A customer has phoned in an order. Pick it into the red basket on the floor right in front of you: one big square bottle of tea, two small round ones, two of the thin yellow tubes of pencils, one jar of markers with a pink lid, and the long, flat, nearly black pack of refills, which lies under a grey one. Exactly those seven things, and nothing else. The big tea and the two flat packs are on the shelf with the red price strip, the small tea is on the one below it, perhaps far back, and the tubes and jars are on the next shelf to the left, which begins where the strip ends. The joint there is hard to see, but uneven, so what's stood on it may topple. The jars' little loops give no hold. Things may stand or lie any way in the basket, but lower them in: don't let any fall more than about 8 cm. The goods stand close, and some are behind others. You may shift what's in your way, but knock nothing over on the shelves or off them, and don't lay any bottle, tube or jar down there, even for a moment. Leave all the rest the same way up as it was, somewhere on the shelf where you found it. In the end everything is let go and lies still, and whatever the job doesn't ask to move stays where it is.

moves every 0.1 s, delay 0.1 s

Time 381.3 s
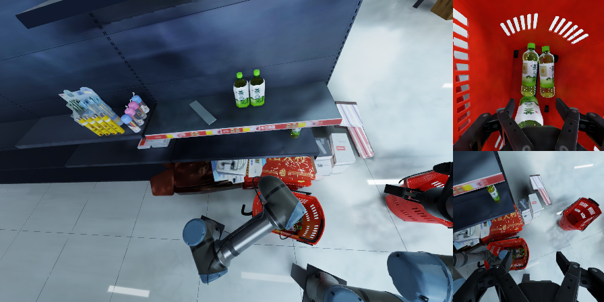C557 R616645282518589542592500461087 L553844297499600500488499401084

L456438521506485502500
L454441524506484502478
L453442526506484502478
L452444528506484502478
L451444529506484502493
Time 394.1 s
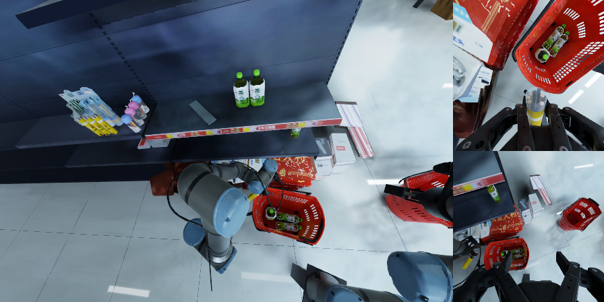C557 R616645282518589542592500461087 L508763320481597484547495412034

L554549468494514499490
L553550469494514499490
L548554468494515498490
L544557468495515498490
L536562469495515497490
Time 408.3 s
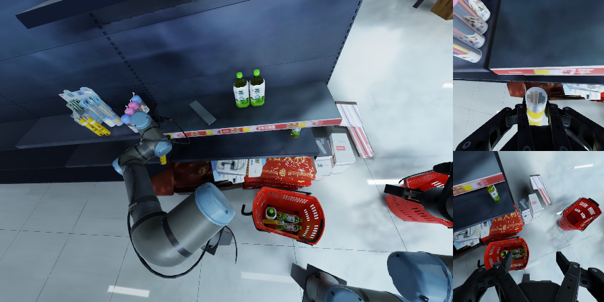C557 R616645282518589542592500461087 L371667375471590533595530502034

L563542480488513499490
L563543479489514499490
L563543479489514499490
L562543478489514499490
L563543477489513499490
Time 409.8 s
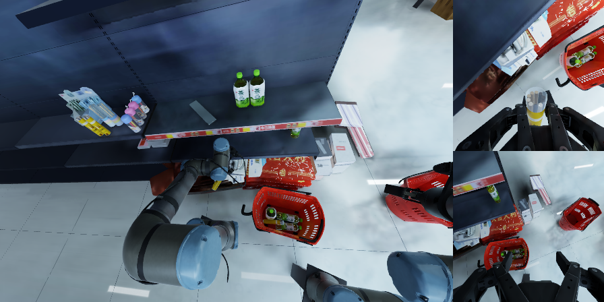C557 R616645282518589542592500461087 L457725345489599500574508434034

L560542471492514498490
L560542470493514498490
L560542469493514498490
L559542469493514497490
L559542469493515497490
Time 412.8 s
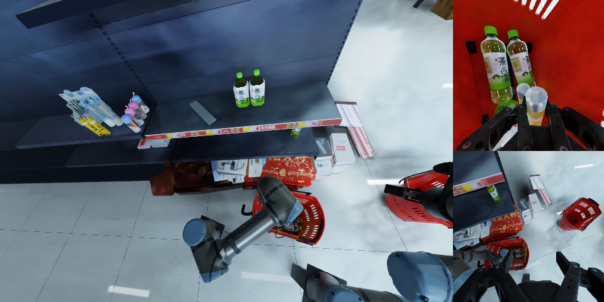C557 R616645282518589542592500461087 L545862283490596474471473408034

L498502499
L498502499
L498502499
L498502499
L499501499
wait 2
L500500500500500500522
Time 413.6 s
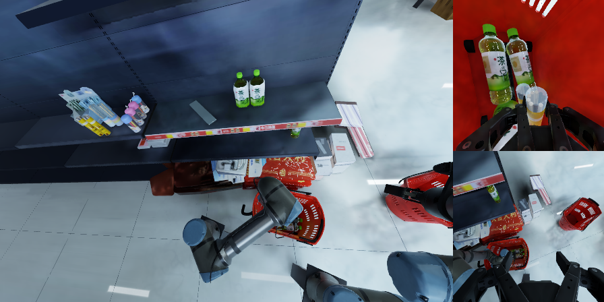C557 R616645282518589542592500461087 L545863282490596474471473408034

L500500500500500500522
L500500500500500500522
L500500500500500500515
L500487500
L499474500
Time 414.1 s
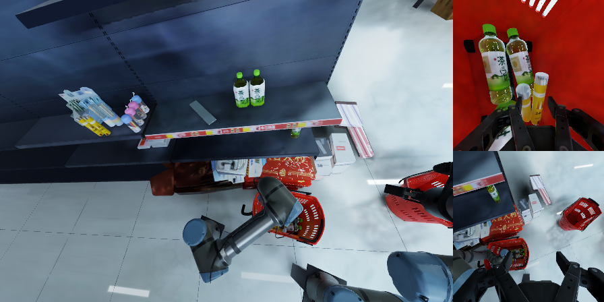C557 R616645282518589542592500461087 L545863282490596474471473408056

L497452506500499500500
L496441513499498500500
L487432522499495501500
L481432526499494501500
L472433529500492501500
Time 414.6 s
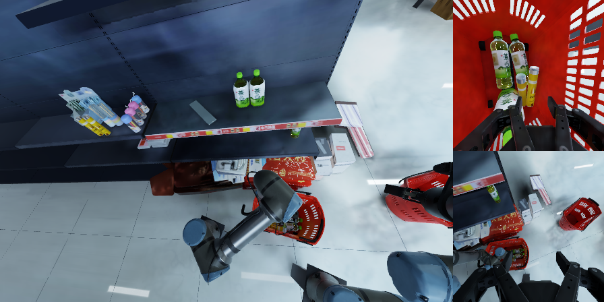C557 R616645282518589542592500461087 L541840287490596473474471408056

L469436530500491501500
L463439531500490501500
L461440532500490501500
L458442533500489501525
L457443533501489502525
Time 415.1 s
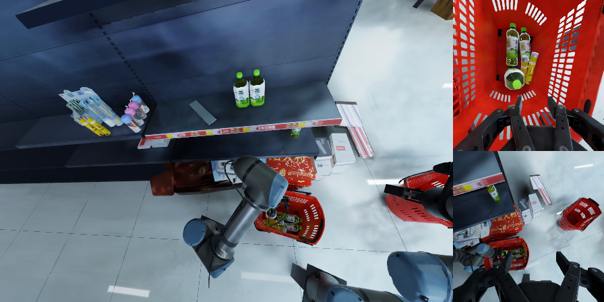C557 R616645282518589542592500461087 L524812300492595471489470405056

L455445532501489502524
L455445532501489501512
L453446532501488501500
L453446532502488501500
L452447531502489501500
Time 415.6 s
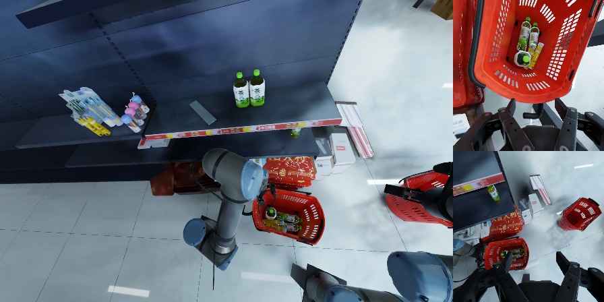C557 R616645282518589542592500461087 L503787314494595470507471405081

L452447531503489500500
L452447531503489500500
L452447531503488500500
L451448530503488501500
L449448528503488500500
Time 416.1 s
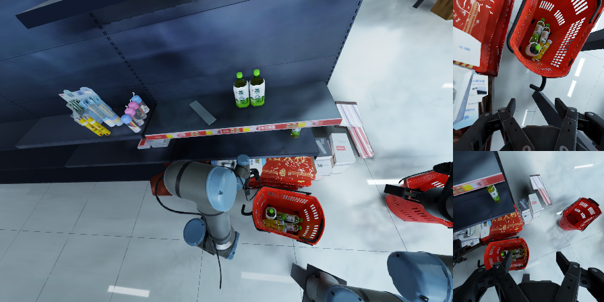C557 R616645282518589542592500461087 L481763327499596473524474406081

L449448527504488500500
L449447528504488500500
L450447528505488500500
L449447528505488500500
L449447527506488499500
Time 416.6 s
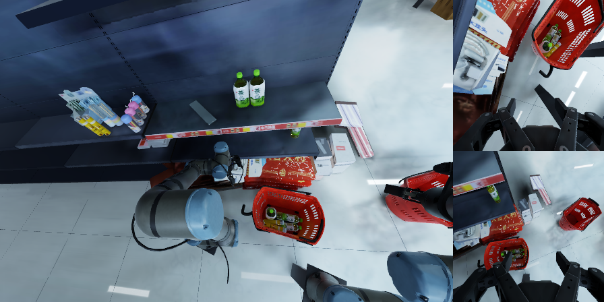C557 R616645282518589542592500461087 L457740339503598479542480412081

L449447527506488499500
L449447526506488499500
L449447525506488499500
L448448525506488499500
L448448525506488499500
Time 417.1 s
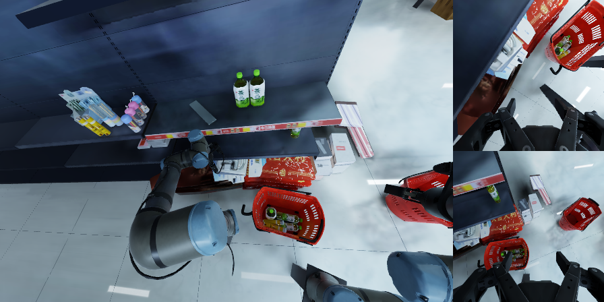C557 R616645282518589542592500461087 L434716351507599489558487420081

L448448526506488499500
L448448526506487499500
L448449527506487499500
L447450528506487499500
L447452528506487499500
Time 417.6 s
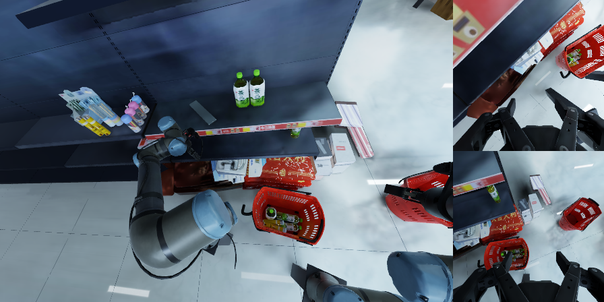C557 R616645282518589542592500461087 L410692363510600500573493432081

L446452528506487499500
L446452528506487499500
L445453528506487499500
L445453528506487498500
L445453529506486498500
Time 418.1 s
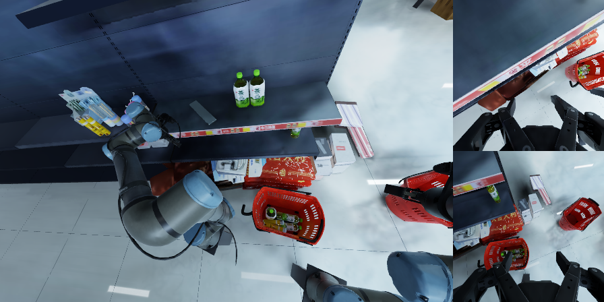C557 R616645282518589542592500461087 L385670375510599511585497448081

L445454529506486498500
L445455528507486499500
L444455528507487499500
L444454529507487499500
L443455529507486498500
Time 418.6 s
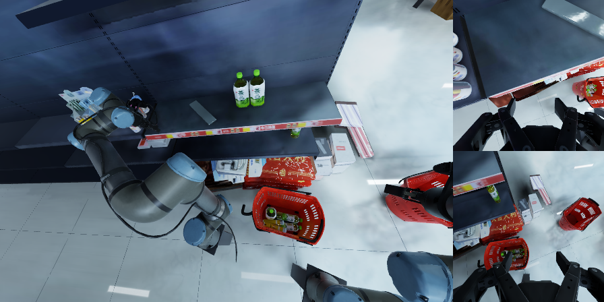C557 R616645282518589542592500461087 L359649388509597524594500467081

L443456529508486498500
L442458530509486498500
L442460531509486499500
L441465534510485499500
L440470537510485499500
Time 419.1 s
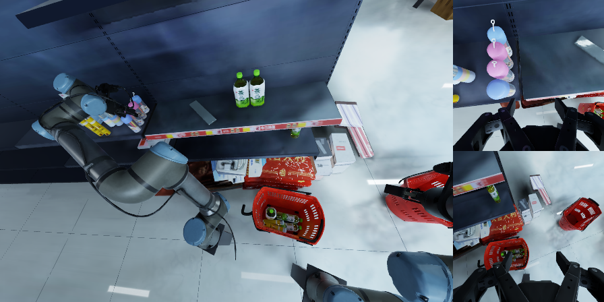C557 R616645282518589542592500461087 L332629402504592538599501489081

L447488539509487499500
L456504539507489499500
L474520532504493500500
L485524525502496500500
L496518512
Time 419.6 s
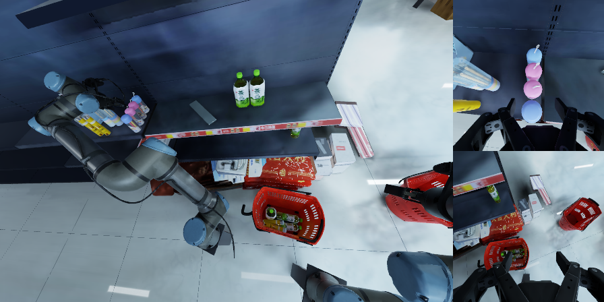C557 R616645282518589542592500461087 L312628418497588548600500506081

L498508505
hold
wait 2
L500510505
L501519511500499500500
L501526515
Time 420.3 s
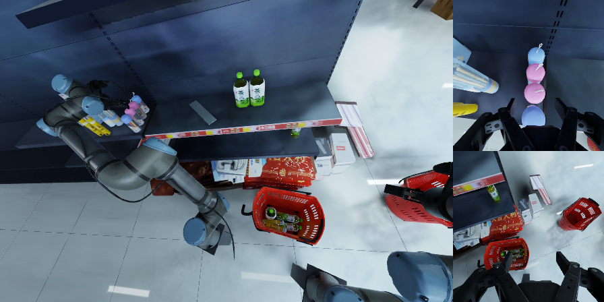C557 R616645282518589542592500461087 L312633421497588548600500507081

L500526515
L499522512
L500518509
L500512506
L500510505
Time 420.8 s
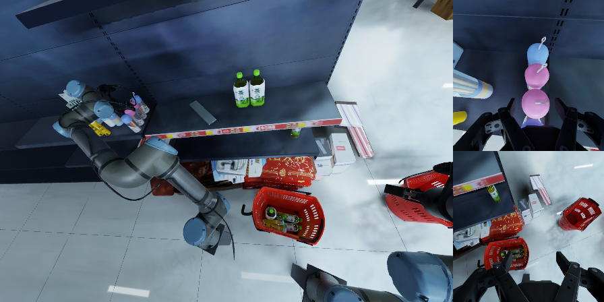C557 R616645282518589542592500461087 L312643427496588548600500508081

L499506503500499500460
L500503502500499500460
L500501501500500500460
L500500500500500500469
L500500500500500500479
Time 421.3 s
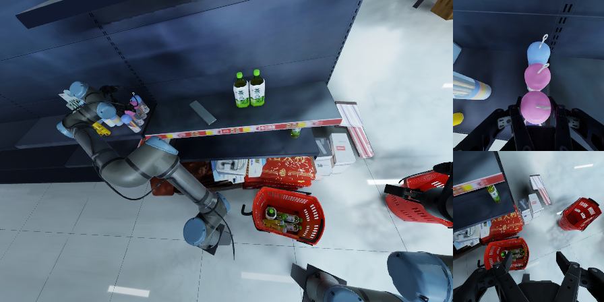C557 R616645282518589542592500461087 L312645428496588548600500508055

L500500500500500500479
L500495500500500500479
L500490499
L500483500
L500481500
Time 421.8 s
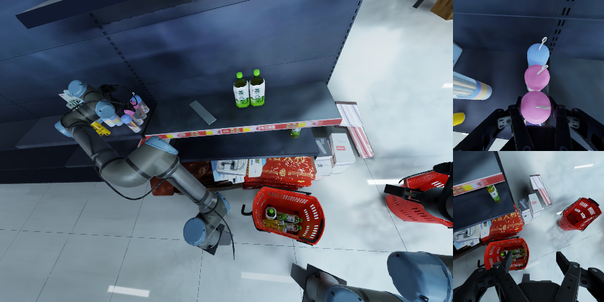C557 R616645282518589542592500461087 L312643428496588548600500508055

L499487500
L499495500
hold
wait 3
L509497500
L517494499
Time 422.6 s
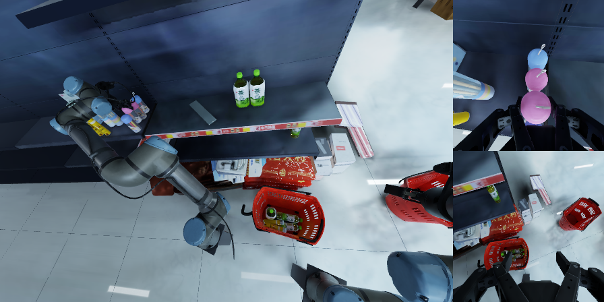C557 R616645282518589542592500461087 L312639428496588548600500508055

L533489498
L541485497
L556484490499502501490
L564485484497504502490
L570488473493507503490
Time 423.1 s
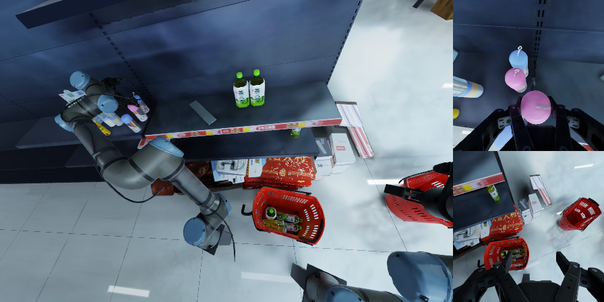C557 R616645282518589542592500461087 L329635426496588547600500507055

L570491466491508503490
L567497458489510504490
L565500454488511504490
L561506451487513505490
L560509450486513504490
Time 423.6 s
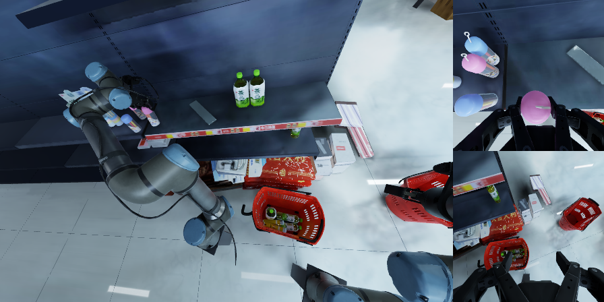C557 R616645282518589542592500461087 L359633409497594533600506492055

L559516451486514504490
L559519453486514504490
L558528456488515504490
L558532459488515503490
L556539462489515502490
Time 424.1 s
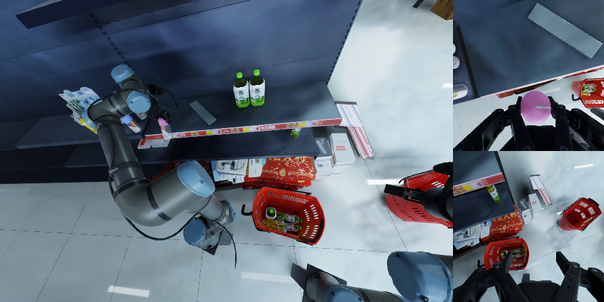C557 R616645282518589542592500461087 L386643389497599512595507469055

L555540465489515502490
L555544466490515502490
L554544468490515502490
L553546468491515502490
L552546469491515502490
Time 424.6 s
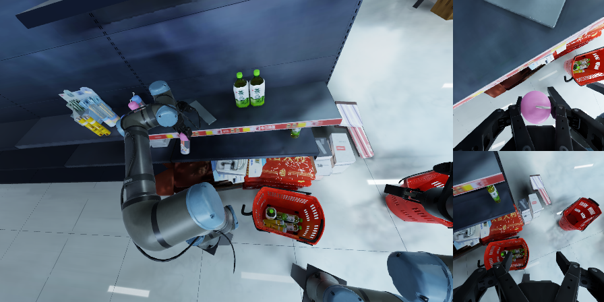C557 R616645282518589542592500461087 L411662374495600496585502447055

L553547468491515501490
L552546468491515501490
L551547467492515501490
L550547468492515502490
L551548467492515501490
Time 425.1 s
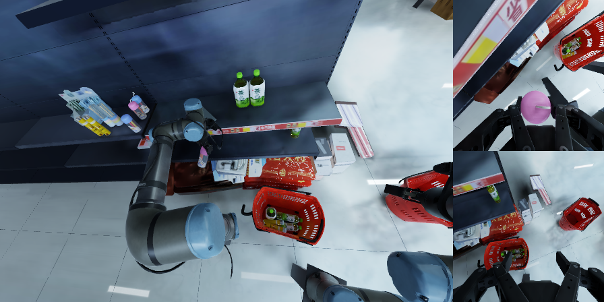C557 R616645282518589542592500461087 L435684360491598484570495428055

L550548468491515501490
L550550468491515501490
L550551470491515501490
L550552471491514501490
L549552471491514501490
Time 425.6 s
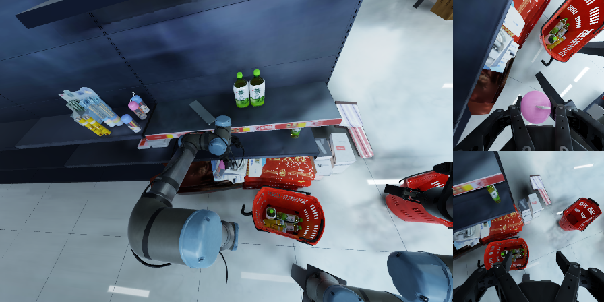C557 R616645282518589542592500461087 L459707346484595473551485415055

L549552471492514501490
L549552470492515501490
L549551470492515501490
L548551469492515501490
L547552468493514500490
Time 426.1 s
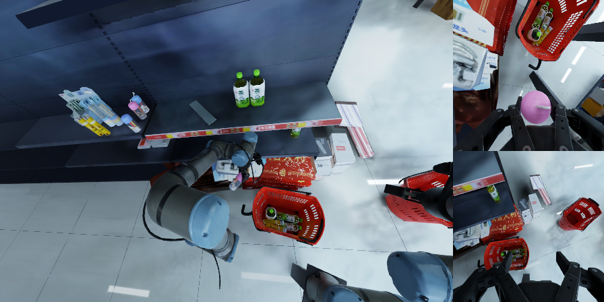C557 R616645282518589542592500461087 L481731333476591466531474409055

L547552467493514500490
L546552467493515500490
L546552468493515500490
L546553468493515500490
L545553468493515500490
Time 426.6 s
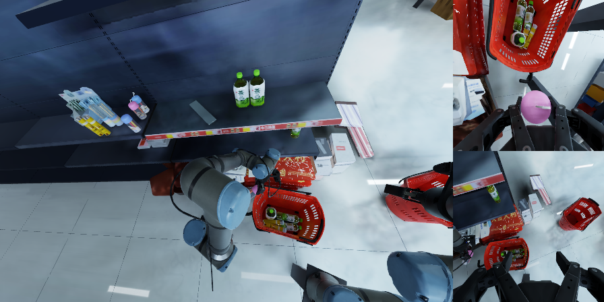C557 R616645282518589542592500461087 L503755319468587462509463407055

L543554467493516501490
L542555467493516500490
L539557467493516500490
L536559468493515500490
L530563469494515501490
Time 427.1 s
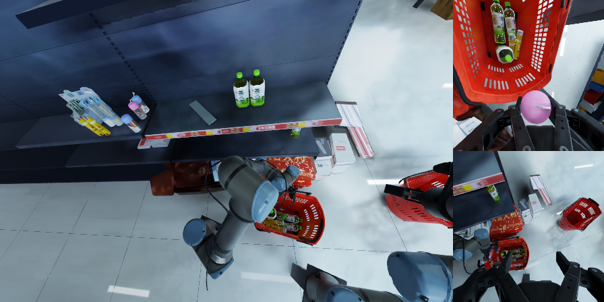C557 R616645282518589542592500461087 L523780305458583462487453413055

L526565470494516501490
L519568471494516501490
L515569472494516502490
L510571473495514502490
L509572474495513501490
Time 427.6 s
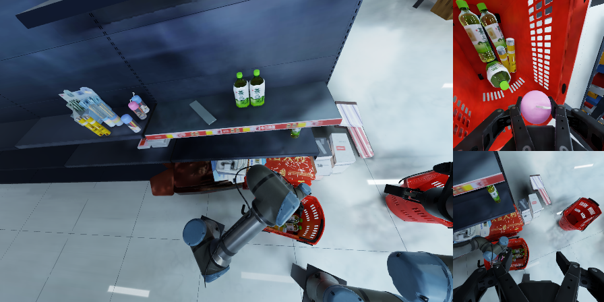C557 R616645282518589542592500461087 L533811292448579466467445423055

L506573477495510501490
L505573480496509501490
L502565485497506501490
L500558489498504500490
L500543494
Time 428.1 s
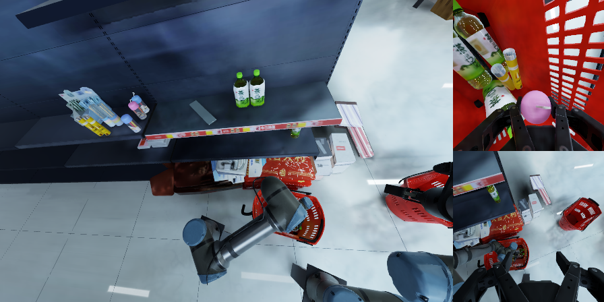C557 R616645282518589542592500461087 L536843283443576469457440432055

L500533496
L500521499
L499517499
L499509499
L499504499
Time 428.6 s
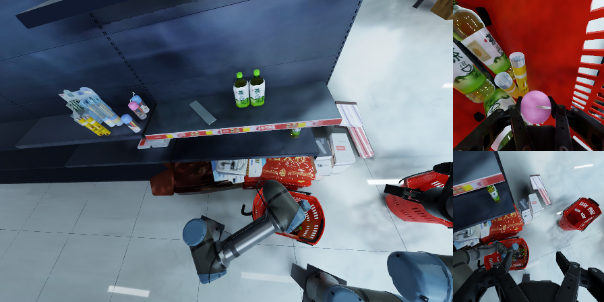C557 R616645282518589542592500461087 L536855282443576469457440433055

hold
hold
L500500499500500501517
L500500499500500500517
L500500500500500500517
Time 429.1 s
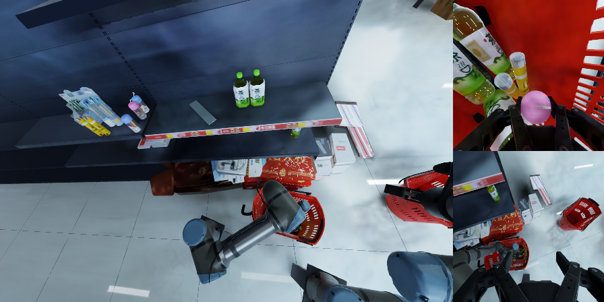C557 R616645282518589542592500461087 L536856282442576469457440433058

L499500500500500500511
L507489504
L512479507
L520462511501500499500
L525452514502500497500
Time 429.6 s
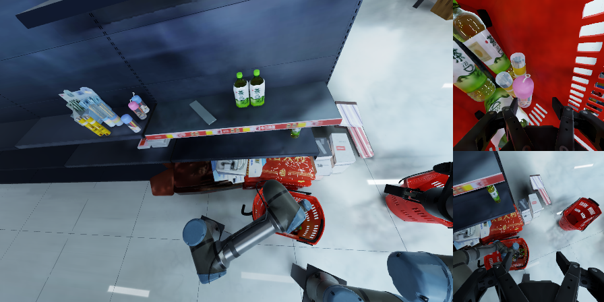C557 R616645282518589542592500461087 L538852283442575469457440433072

L524439515504500494500
L521433515505501491500
L516427515507501487500
L513426515507500485500
L508426513508500483500
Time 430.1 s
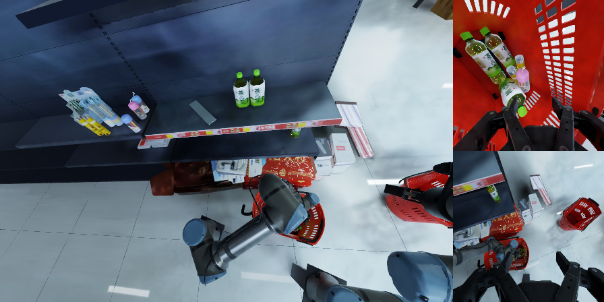C557 R616645282518589542592500461087 L547823290452584475450451429072

L506427513509500483500
L504435511508500484500
L503442511507500485500
L502456507505500488500
L501464506505500490500
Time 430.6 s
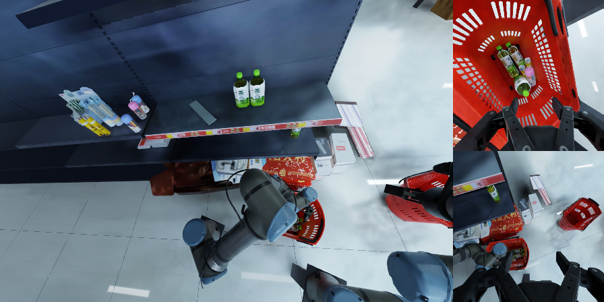C557 R616645282518589542592500461087 L549794295475596487440474424072

L501481503503499495500
L500491502
hold
hold
hold
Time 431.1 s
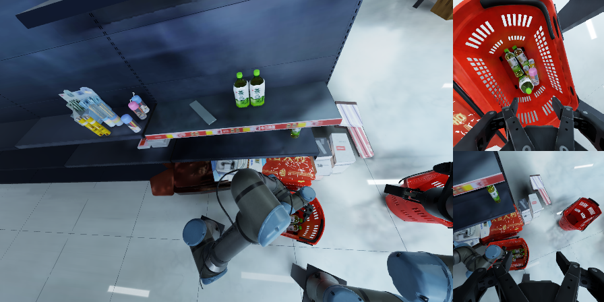C557 R616645282518589542592500461087 L549787296481598490439480423072

hold
hold
hold
hold
hold
